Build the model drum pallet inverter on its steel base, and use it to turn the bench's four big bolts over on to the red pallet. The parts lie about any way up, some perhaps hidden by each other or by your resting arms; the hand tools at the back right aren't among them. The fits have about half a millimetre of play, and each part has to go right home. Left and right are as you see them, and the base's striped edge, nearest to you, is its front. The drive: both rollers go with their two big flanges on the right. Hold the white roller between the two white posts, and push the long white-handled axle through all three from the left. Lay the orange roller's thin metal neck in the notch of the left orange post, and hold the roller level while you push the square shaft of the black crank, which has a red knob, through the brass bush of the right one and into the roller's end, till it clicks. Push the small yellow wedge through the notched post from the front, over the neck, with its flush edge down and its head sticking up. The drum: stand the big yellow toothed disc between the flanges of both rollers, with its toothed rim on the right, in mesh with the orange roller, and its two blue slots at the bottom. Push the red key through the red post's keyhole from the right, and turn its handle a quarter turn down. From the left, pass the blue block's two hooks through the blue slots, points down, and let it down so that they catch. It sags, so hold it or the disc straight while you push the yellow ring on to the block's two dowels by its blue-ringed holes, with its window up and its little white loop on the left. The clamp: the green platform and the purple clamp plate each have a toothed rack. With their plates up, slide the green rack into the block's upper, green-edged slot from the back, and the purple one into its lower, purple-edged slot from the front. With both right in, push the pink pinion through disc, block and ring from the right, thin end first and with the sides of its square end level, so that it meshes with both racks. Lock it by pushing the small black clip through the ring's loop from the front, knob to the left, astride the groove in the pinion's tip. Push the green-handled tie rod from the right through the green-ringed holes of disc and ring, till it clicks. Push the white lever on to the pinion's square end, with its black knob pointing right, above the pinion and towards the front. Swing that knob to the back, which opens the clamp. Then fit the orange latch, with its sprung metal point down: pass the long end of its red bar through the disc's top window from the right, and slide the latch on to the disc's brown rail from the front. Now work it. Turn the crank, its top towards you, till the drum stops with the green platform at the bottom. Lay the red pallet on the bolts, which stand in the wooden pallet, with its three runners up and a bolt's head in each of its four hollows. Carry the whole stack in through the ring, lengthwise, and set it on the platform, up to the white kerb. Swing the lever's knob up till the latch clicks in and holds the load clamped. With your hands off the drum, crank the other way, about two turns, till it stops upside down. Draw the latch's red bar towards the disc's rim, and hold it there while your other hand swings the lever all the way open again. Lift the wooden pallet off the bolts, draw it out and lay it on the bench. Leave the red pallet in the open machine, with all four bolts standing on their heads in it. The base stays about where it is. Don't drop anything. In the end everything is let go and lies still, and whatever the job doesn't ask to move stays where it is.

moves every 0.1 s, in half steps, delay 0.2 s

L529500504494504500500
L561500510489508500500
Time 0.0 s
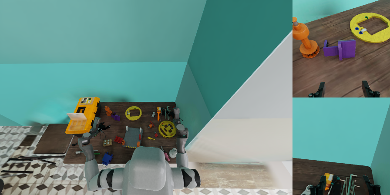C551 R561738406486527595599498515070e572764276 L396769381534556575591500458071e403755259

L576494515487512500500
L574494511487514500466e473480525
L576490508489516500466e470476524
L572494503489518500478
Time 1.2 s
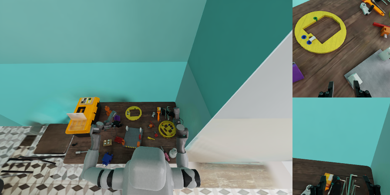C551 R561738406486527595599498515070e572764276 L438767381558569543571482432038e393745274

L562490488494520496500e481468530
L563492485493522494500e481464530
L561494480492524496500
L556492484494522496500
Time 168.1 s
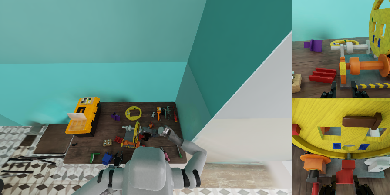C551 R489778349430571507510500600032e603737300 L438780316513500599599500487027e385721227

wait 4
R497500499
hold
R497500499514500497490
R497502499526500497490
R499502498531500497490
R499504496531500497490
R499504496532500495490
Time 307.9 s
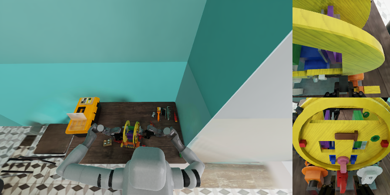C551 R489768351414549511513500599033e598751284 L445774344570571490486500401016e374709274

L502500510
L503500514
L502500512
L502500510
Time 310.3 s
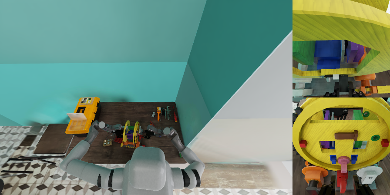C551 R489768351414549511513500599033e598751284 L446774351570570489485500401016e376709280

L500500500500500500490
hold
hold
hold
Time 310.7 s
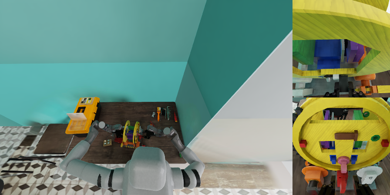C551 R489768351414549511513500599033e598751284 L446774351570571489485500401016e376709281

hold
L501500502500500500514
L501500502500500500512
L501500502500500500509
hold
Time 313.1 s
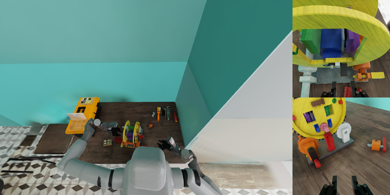C551 R529774335424539552561515578027e613732229 L438766352570570489485500401026e375704280

R540512477492512503500
R556510473492518503500
R568514464491522503500
R540508477494514502500
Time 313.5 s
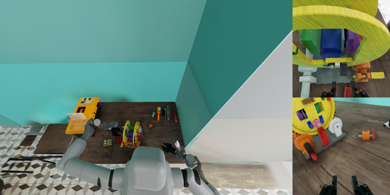C551 R541776329430540559570521569027e609725217 L438767352570570489485499401026e375703280

R540512477493514498500
R554510472495518498500
R565514463492520496500
R542510476493512498500 Le499486503
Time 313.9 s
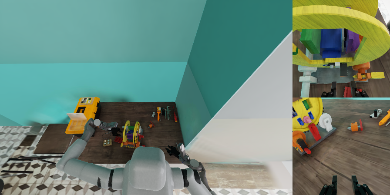C551 R551778323437542565577524559027e604718208 L438767352570570489485499401026e375702280

R540510477496514495500 Le499486503
R553514470497520492500e431482453
R562518460495524491500e415482448
R565516461496526489500
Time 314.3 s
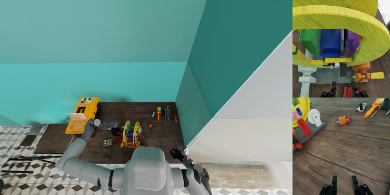C551 R560781317445547570583523550027e595712200 L438766352570570489485500401026e375701281

R562518460498526484500
R549516465500522487500e412492470
R540514468500520489500e406504475
R542514476501522487500
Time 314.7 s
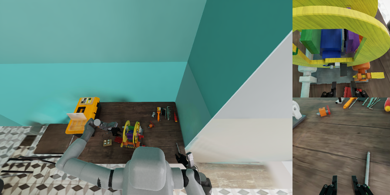C551 R571784309462552576592516536027e581708193 L438766352570570489485499401026e375701281

R536514476502518489500
R522512479502512493500 Le499486503
R515516484502512493500e463500497 Le499484503
R511518490502512493500e467504497
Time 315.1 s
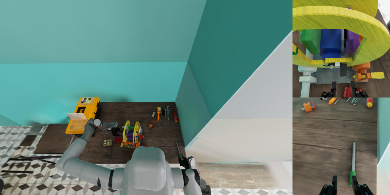C551 R579786305476553581597507524027e568707190 L438767352570570489485500401026e375700281

R508516493500510496500
R506514493501508497500
R506514493503508497500
R506514493502508495500
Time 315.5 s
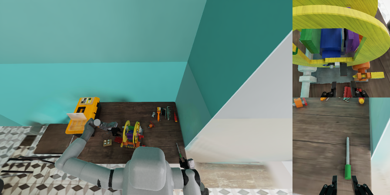C551 R581789304483553583598503518027e564707189 L438767352570571489485499401026e375699281

R507514495500508496500e506494500
R503508497502506499500e519490499
R497506497
R499504496
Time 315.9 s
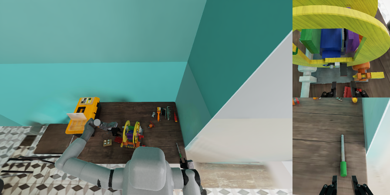C551 R582791303489552584599500513027e563707189 L438767352570570489485499401026e375699281

hold
hold
R499510513
R499518526
R497518531
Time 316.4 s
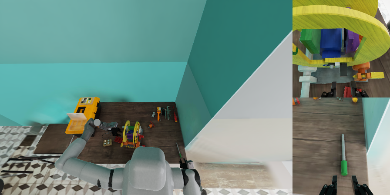C551 R582792303489553584599500513027e564708190 L438767352570570489485499401026e375699281

R496514525
R498510518e527512505
R499510513e529506504
R496510512
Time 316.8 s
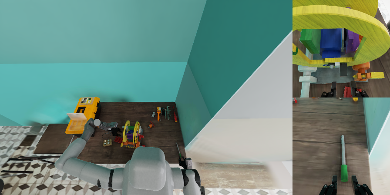C551 R582795308490552585599500512027e567713191 L438767352570570489485499401026e375699281

R496510512
R499508513
R499510513
R499506509
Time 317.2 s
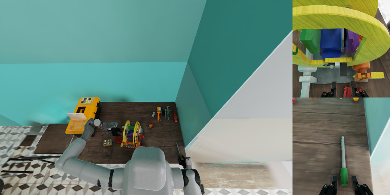C551 R581797311489552584599500513027e570715192 L438767352570570489485499401026e375699281

R497502503500500500473
R498502501500500500473e509496501
R500502500500500500486e511496500
R500502500500500500488
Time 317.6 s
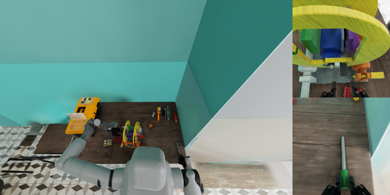C551 R581797312489552585599500513014e571716192 L438767352570570489485499401026e375699281

R499502498500500500488
R499502498498500501488
hold
hold
hold
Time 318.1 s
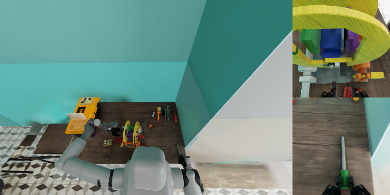C551 R581797312489552585599500513014e572716192 L438767352570570489485499401026e375699281

hold
R484478510503492497490 L508492523508494493500
R468454523508484493490 L516484543513488484500
R467448527510484492490 L512488538512490485500
R462458531512482491490 L513488542514490486474
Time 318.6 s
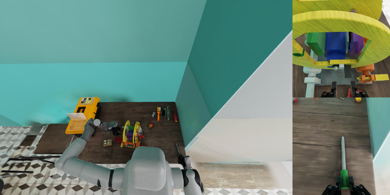C551 R578794313486551585598498518014e573715192 L440764357574567496490506401026e375699281

R454462538513476489490 L517482553517486481474
R462470531510482492490 L512488538512490487485
R459472534512482491490e503524509 L512492538512490487500
R450472538516476490490e507534514 L519484551517486481500
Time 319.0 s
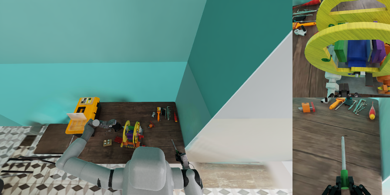C551 R571787319478547585595489530014e576716193 L443761366581558509499517401000e375700282

R463474533512484493490 L512490534510490488500
R463474533511482494490 L512492534512490487500
R451472539514476491490 L517482553518486480500
R462476531512482491490 L513492536510492488500
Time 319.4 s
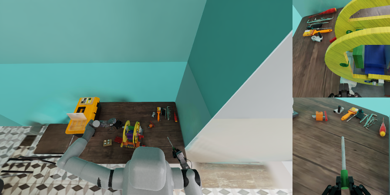C551 R563783325469543585589481542014e579721196 L446757375586547522510527404000e376702284

R460476530512482491490 L503502509
R450472538513476489490
R462474531511482494490
R462474531512482493490
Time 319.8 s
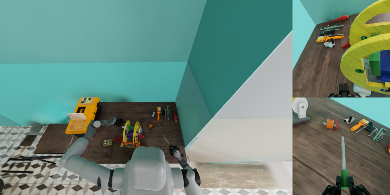C551 R554779331459539582579471553014e584726200 L447756380587541527515531406000e376703285

R450474538513476489490
R462478531511482494490
R462474531512482493490
R451474535513476489490
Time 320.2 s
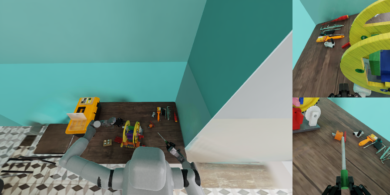C551 R547775337451536579570463561014e590733207 L447756380587541527515531406000e376703285

R464476528510482492490
R464474530512482493490
R452472537513476489490
R464476530512482491490
